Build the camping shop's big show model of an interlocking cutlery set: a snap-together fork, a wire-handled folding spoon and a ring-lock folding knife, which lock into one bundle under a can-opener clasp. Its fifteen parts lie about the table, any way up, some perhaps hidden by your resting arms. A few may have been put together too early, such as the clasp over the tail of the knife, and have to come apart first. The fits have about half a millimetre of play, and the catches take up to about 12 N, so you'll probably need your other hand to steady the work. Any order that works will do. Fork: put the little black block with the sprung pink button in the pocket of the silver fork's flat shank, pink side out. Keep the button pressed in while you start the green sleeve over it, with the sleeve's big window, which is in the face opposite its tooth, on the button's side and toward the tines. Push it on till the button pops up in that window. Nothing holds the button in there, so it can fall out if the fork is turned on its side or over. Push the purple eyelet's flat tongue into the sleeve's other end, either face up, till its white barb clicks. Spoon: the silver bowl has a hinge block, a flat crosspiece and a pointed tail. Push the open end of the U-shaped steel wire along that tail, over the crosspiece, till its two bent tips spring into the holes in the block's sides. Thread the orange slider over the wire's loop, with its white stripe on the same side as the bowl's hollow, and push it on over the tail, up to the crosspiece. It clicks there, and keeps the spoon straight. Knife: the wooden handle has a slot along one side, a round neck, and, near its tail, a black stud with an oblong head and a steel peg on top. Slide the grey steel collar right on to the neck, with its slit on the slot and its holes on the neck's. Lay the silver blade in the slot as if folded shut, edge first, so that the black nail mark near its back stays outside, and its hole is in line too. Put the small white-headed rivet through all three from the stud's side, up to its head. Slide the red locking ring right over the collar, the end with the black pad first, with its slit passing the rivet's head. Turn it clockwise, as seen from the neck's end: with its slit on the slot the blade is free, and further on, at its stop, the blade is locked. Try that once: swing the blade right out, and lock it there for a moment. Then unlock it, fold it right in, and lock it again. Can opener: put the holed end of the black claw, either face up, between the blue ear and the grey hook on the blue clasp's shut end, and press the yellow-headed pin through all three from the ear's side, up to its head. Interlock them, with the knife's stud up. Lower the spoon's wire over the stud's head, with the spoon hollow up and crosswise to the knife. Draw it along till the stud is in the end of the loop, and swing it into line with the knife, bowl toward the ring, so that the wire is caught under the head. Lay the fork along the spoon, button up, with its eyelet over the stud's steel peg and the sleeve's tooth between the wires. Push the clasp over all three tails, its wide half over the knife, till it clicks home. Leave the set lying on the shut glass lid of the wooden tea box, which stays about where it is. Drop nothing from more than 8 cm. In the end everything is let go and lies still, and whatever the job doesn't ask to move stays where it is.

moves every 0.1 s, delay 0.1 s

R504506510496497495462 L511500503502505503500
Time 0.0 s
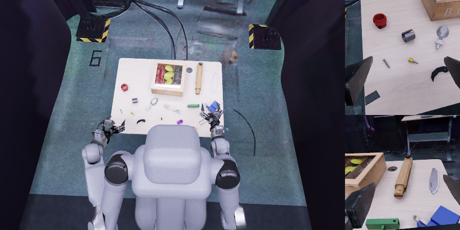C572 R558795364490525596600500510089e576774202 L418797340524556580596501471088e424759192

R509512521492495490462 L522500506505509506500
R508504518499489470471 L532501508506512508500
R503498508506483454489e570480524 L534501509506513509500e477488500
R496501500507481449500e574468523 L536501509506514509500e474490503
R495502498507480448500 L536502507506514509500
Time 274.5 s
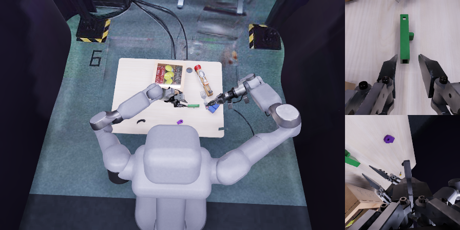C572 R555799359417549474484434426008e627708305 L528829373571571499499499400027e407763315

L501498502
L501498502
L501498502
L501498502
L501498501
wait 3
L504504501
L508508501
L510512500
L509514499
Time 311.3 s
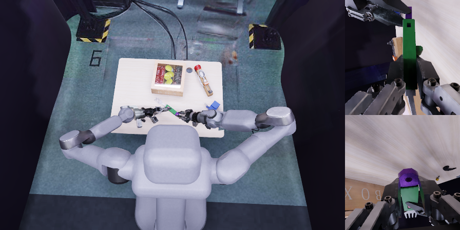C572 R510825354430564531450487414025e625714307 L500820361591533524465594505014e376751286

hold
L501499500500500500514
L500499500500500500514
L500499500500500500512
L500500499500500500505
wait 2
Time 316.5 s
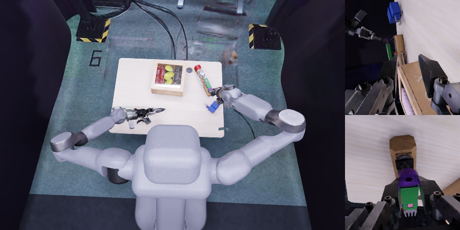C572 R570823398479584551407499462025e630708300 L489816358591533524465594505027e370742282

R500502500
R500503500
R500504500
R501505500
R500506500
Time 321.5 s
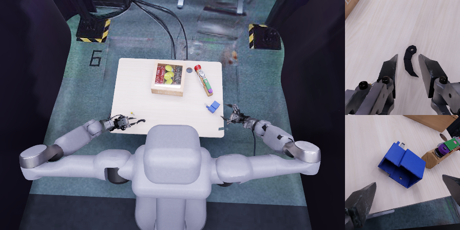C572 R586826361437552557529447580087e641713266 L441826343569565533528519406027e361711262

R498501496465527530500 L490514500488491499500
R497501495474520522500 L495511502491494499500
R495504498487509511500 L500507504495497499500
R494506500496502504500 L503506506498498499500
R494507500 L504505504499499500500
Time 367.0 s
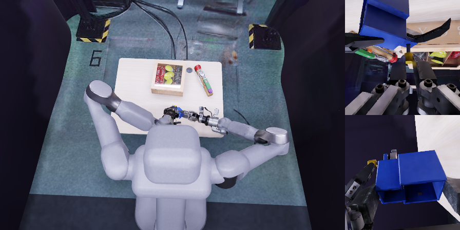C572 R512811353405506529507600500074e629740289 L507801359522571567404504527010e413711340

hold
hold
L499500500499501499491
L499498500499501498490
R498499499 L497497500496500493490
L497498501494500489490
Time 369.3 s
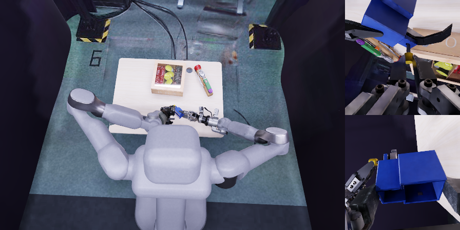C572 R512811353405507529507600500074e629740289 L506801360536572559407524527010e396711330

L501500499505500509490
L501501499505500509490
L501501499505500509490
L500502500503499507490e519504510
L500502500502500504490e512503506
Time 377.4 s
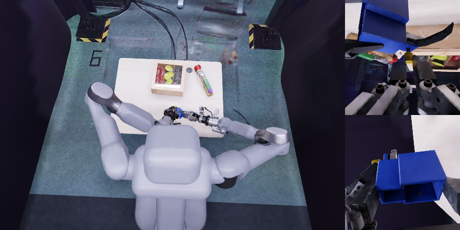C572 R512813352405509529509600499074e629739289 L508804359522570568404505527010e413715340

R495485502501500504490 L500503497
R495487501501500504490 L500502498500500500491
R496489500501500503490 L500501498
R496490500 L500502498
R497493499 L500501499
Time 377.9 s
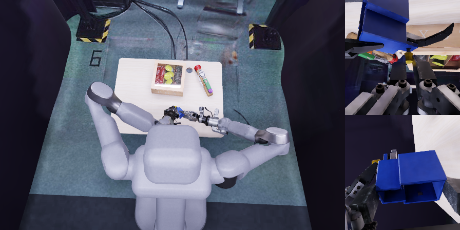C572 R512812353405508530508600499074e629740289 L508804359523570568404505527010e413715340

R497495499 L500500499
R497495499
R498495500
R498494500
R498494500
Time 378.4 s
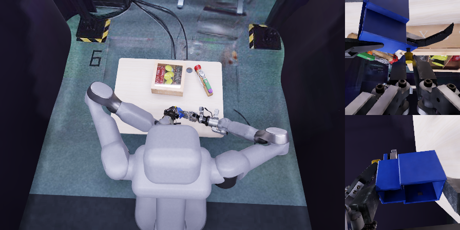C572 R512812352405507530508600499074e629740289 L508804359523570567404505527010e413715340

R498495500
R498495500
R498494500
R498494500
R497493500 L501502500
R497492501 L502503499
R496491501 L502503499
R495489502 L501504499
R494486502 L501504498
R493484503502499503490 L500506497
R493484503502499504490 L500506496
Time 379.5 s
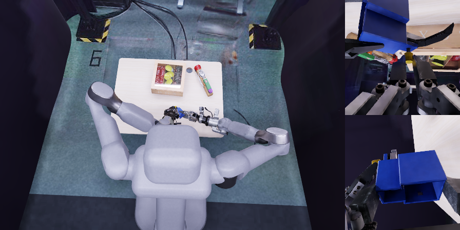C572 R512813353405509530509600499074e629739289 L508804359523570568404505527010e414715340

R493484502502499504490 L500506496
R493483502502499504490 L500506496
R493483502502499504490 L500506496
R493483502502499504490 L500506496
R493483502501499504490 L500506496
R493483502501499504490 L500506496
R493484502502499504490 L500506496
R493485502502499504490 L499506495
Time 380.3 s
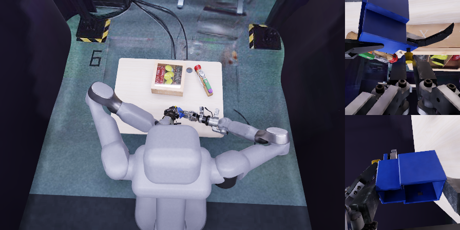C572 R513812353405509530509600499074e629739289 L508804359523569568404505527010e414715340

R493485502502499504490 L499506495
R493484502501499504490 L499507495
R493484502501499504490 L500507495
R493485502501499504490 L500506496496499501491
R493485502502499504490 L499506496495497502491
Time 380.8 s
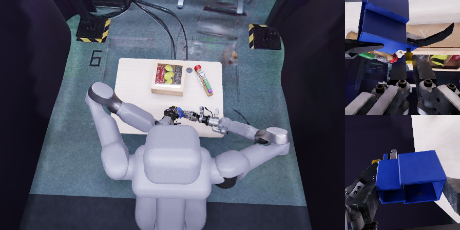C572 R513812353405509529509600499074e629739289 L508804359522570568404505526010e414715340

R493484503502500504490 L500506497495496501491
R495488503 L501504497496496501491
R495489503 L501505497496501501491
R495489503 L502505496497506500491
R495489502 L501504496499506500491
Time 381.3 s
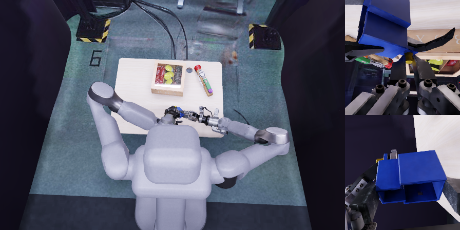C572 R512811353405507529507600499074e629739289 L508804359519574565403505523010e414715340

R495489501 L500504495499504500491e501491501
R495489501 L500505495e503492502
R495489502 L500504495
R495489502 L501505495
R495490501 L501505495
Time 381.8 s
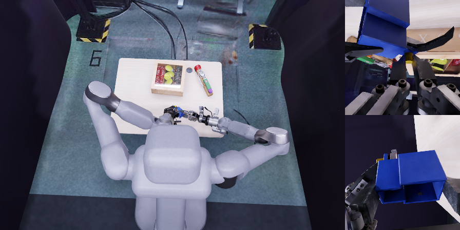C572 R512811353405507530507600500074e629739289 L508804360522574564404506527010e412712340

R495490501 L501505495
R495490501 L501506495
R495490501 L501506495
R495490501 L501505495
R496493500 L501504495
R498496499500499501490 L502503496
R498498498 L502503496500501500491
R499500498 L503502497
R500502498500500500490 L503502497
R500504497 L503501497
R500504497 L502501497
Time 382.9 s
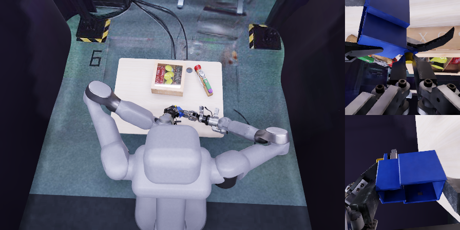C572 R512810353405506529507600500074e629740289 L508803360522573564404505527010e413711340

R500504497 L503502497
R500504498 L503502498e504496502
R500504498 L503502498e504496502
R500503498 L503502498
R500503498 L503502498
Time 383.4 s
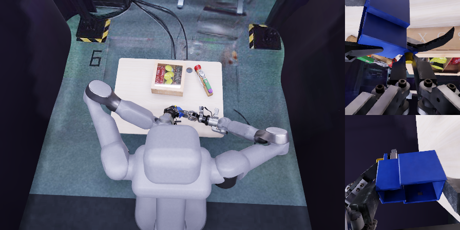C572 R512810353405506530506600500074e629740289 L508803360522574564404505527010e413710340

R500503498 L503501498
R500503498 L503501498
R500503498 L503499498500501500514
R501503498 L503496498500501500511
R501503498501494495490 L502489496500502500509
R503505500504490490490 L501484494500503500500
R506507506506489487490 L503485494500510500500
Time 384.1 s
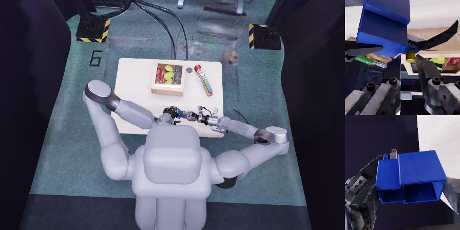C572 R510809351403507523508600502074e629739290 L506802358521575563404504527019e412708339

R507508505506489486490 L505490495499517500500
R507510505506489486490 L505492495499519500500
R507509504506489487490 L505493495500519501500
R507508506506490487490 L500498495499518503500
R507508507506490487490 L500498496499518502500
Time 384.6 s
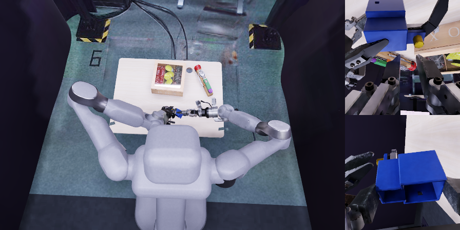C572 R510810351403525503525595516074e628733296 L506800355536577553416502553021e400699332

R506507506507489487490 L500497498500517502500
R507507506507489487490 L499499498499517503500
R507506507507489487490e491478522 L500499498499517503500
R507507507507489487490e489474525 L499499500500517502500e488493487
R507507506506491489490 L499501498499517502500e490495489
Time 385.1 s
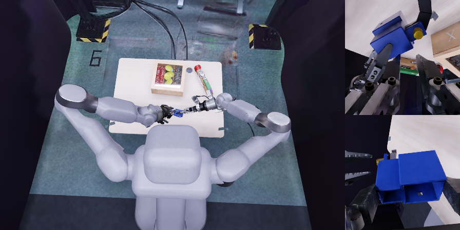C572 R509810350412546484538585535074e625726304 L506800352547581535439501580021e393691325

R508507506504494491490 L499501498499517503500
R508508506522486499490 L500501500500518503500
R507507507540477507490e498492504 L499502500499517502500
R506505505544474510490e500496501 L500503500499517503500
R507506505544474510490 L501503500499518503500
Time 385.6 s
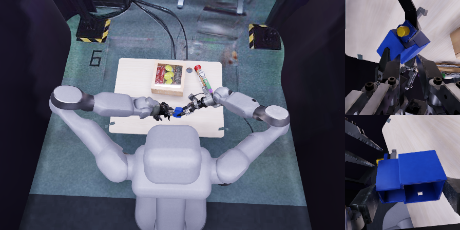C572 R510811349417552479515556581074e622721309 L505801349552584517467502594021e392687323

R505504506535480509490 L503503502500511502500e507498506
R506505506526486506490 L502505505501504501500e504503505
R505505507523489505490 L506504500
R504504508522489505490 L506504500
R504504508513494502490e502506496 L506503500
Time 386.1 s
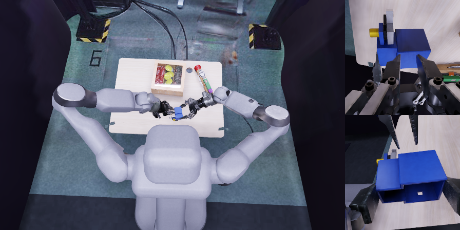C572 R511811348418552478481511598074e622721309 L505804350551585512476501597021e394687325

R504504510505500499490e502505497 L505502500
R504503509501503499490 L505500500
R505503508500503500490 L504499499
R504503507 L504498499
R504504507 L504498499
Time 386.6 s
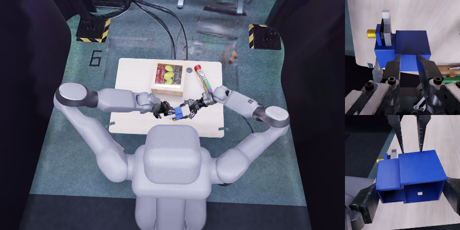C572 R511811349418553478476504597074e622722309 L506805350551585512476501597021e395687326

R504504507501503499490 L504498499
R504503508501503499490 L504498499
R504503508 L502498499
R504503508
R504503508
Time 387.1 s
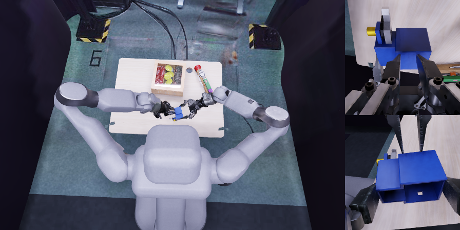C572 R511811348418553478476504597074e622722309 L507805350552585512476501597021e395687326

R505503508
R505504509501503500490
R505504508
R504504508
R504504508
R504503508
R504503508
R504503507
R504503508
R504504508
R504504508
R504503508
R504503507
R504503507
R504503507
R504504508
R504504508
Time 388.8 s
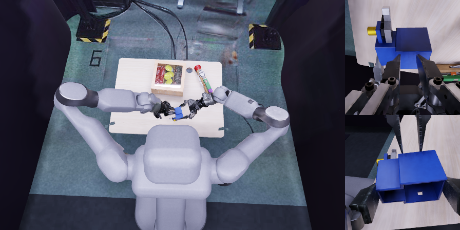C572 R511811349418553478477504597074e622722309 L507804350552585512477501597021e395687326

R503503505
R503503505
R503503505
R503503505 L500500500500501500540
R503503504 L500500500500501500540
R503502504 L500501501500500501540
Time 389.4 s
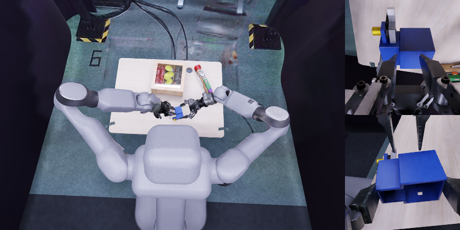C572 R511812349418553479478503597074e623722309 L507804349552585511478501597039e395687326

R502502503 L499501502500499501540
R502502503 L500501501500500500528
R502502503 L500501501500500500517
R501501502 L499501501500500500505
R501501502 L499501501
